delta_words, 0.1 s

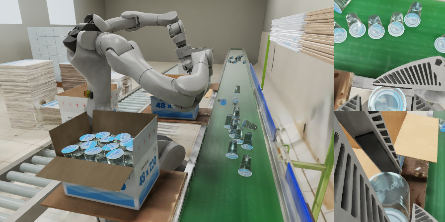R 174 373 1293, 1 63 78, 100 0 -2, 52. L 172 320 1289, 36 93 -4, -10 0 -99, 57. Camera 646, 0 34 94, 100 0 0

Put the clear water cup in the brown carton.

R up 2 away 1 tipaway 0 close 15 L right 1 down 1 away 1 close 32
